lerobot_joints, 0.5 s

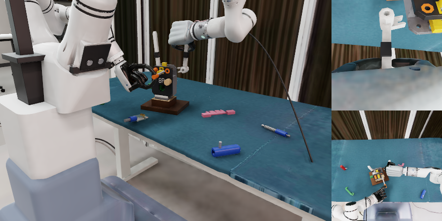R joints 80 -74 -24 -64 -101 81 -34, 477 -42 254, 65 25 -72, -29 95 7, 14, tips -8 101 115, -25 112 146, -24 69 86, -40 74 73, -55 78 62. L joints -47 -96 -52 -124 -41 68 -34, 338 -11 170, 73 -68 2, 3 1 -100, 15, tips -13 98 115, 3 115 148, 10 72 83, 28 75 80, 45 79 71. Camera -314 -648 377, 70 63 -35, 67 -74 0
{"right_j1.pos": 80.3, "right_j2.pos": -73.5, "right_j3.pos": -24.2, "right_j4.pos": -63.7, "right_j5.pos": -101.3, "right_j6.pos": 80.8, "right_j7.pos": -34.0, "right_grip.pos": 13, "right_thumb_x.pos": -8.0, "right_thumb_y.pos": 100.6, "right_thumb_z.pos": 114.7, "right_index_x.pos": -25.3, "right_index_y.pos": 112.4, "right_index_z.pos": 145.9, "right_middle_x.pos": -23.9, "right_middle_y.pos": 68.8, "right_middle_z.pos": 86.0, "right_ring_x.pos": -39.5, "right_ring_y.pos": 74.4, "right_ring_z.pos": 73.4, "right_little_x.pos": -55.3, "right_little_y.pos": 77.5, "right_little_z.pos": 62.0, "left_j1.pos": -47.3, "left_j2.pos": -96.3, "left_j3.pos": -51.7, "left_j4.pos": -123.5, "left_j5.pos": -40.6, "left_j6.pos": 68.0, "left_j7.pos": -33.7, "left_grip.pos": 14, "left_thumb_x.pos": -13.1, "left_thumb_y.pos": 97.5, "left_thumb_z.pos": 114.9, "left_index_x.pos": 3.1, "left_index_y.pos": 114.9, "left_index_z.pos": 148.3, "left_middle_x.pos": 10.2, "left_middle_y.pos": 72.4, "left_middle_z.pos": 83.2, "left_ring_x.pos": 28.4, "left_ring_y.pos": 75.2, "left_ring_z.pos": 79.9, "left_little_x.pos": 45.0, "left_little_y.pos": 79.5, "left_little_z.pos": 70.7}

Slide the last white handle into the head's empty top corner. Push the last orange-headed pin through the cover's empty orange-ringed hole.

{"right_j1.pos": 81.3, "right_j2.pos": -73.1, "right_j3.pos": -24.3, "right_j4.pos": -63.4, "right_j5.pos": -101.6, "right_j6.pos": 80.5, "right_j7.pos": -33.8, "right_grip.pos": 0, "right_thumb_x.pos": -8.0, "right_thumb_y.pos": 100.5, "right_thumb_z.pos": 114.8, "right_index_x.pos": -25.4, "right_index_y.pos": 113.2, "right_index_z.pos": 146.2, "right_middle_x.pos": -23.9, "right_middle_y.pos": 68.8, "right_middle_z.pos": 86.0, "right_ring_x.pos": -39.5, "right_ring_y.pos": 74.4, "right_ring_z.pos": 73.4, "right_little_x.pos": -55.3, "right_little_y.pos": 77.5, "right_little_z.pos": 62.0, "left_j1.pos": -47.3, "left_j2.pos": -96.3, "left_j3.pos": -51.7, "left_j4.pos": -123.5, "left_j5.pos": -40.6, "left_j6.pos": 68.0, "left_j7.pos": -33.6, "left_grip.pos": 0, "left_thumb_x.pos": -13.0, "left_thumb_y.pos": 97.4, "left_thumb_z.pos": 115.2, "left_index_x.pos": 3.1, "left_index_y.pos": 114.8, "left_index_z.pos": 148.3, "left_middle_x.pos": 10.2, "left_middle_y.pos": 72.4, "left_middle_z.pos": 83.2, "left_ring_x.pos": 28.4, "left_ring_y.pos": 75.2, "left_ring_z.pos": 79.9, "left_little_x.pos": 45.0, "left_little_y.pos": 79.5, "left_little_z.pos": 70.7}
